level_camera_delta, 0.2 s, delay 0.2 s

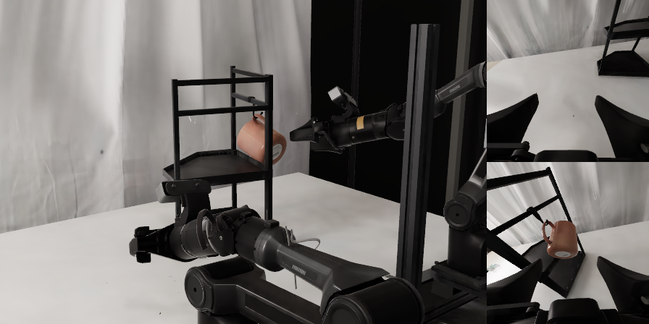R 142 291 1381, -85 28 45, 52 37 77, 100. L -134 381 964, -56 39 73, 83 15 54, 100. Camera 520, 0 24 97, 100 0 0

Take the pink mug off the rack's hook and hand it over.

R486503500497496501500
